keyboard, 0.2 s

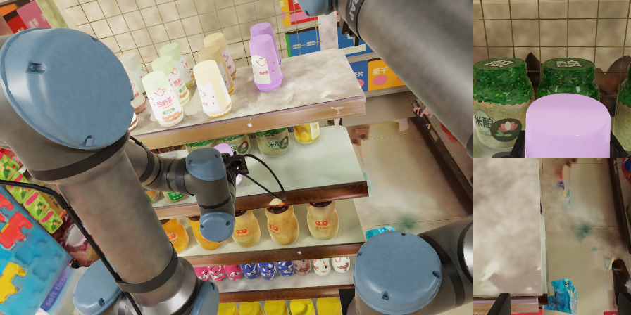R 216 294 648, 5 88 47, 100 -2 -8, 88. L -184 596 748, -2 17 98, 100 0 2, 62. Camera 1231, -15 62 77, 97 24 0

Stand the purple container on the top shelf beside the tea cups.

L> d3 r15 s23 e1 x41
